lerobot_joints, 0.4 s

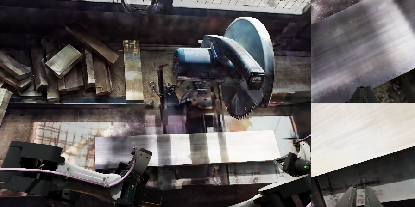R joints -51 128 107 -75 -24 -49, 311 -504 107, 26 33 -91, 0 -94 -34, 6. L joints -82 90 46 -40 -37 -74, 137 -11 86, 61 0 -79, -7 -100 -6, 0. Camera -10 -6 968, 41 0 -91, 30 -95 13
{"right_j1.pos": -51.1, "right_j2.pos": 127.6, "right_j3.pos": 107.2, "right_j4.pos": -75.5, "right_j5.pos": -23.8, "right_j6.pos": -49.3, "right_grip.pos": 7, "left_j1.pos": -81.9, "left_j2.pos": 89.5, "left_j3.pos": 45.9, "left_j4.pos": -40.3, "left_j5.pos": -37.2, "left_j6.pos": -74.4, "left_grip.pos": 0}

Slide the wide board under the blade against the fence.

{"right_j1.pos": -52.2, "right_j2.pos": 137.6, "right_j3.pos": 116.2, "right_j4.pos": -81.2, "right_j5.pos": -26.0, "right_j6.pos": -52.3, "right_grip.pos": 0, "left_j1.pos": -87.4, "left_j2.pos": 94.3, "left_j3.pos": 49.0, "left_j4.pos": -42.7, "left_j5.pos": -39.6, "left_j6.pos": -86.5, "left_grip.pos": 0}
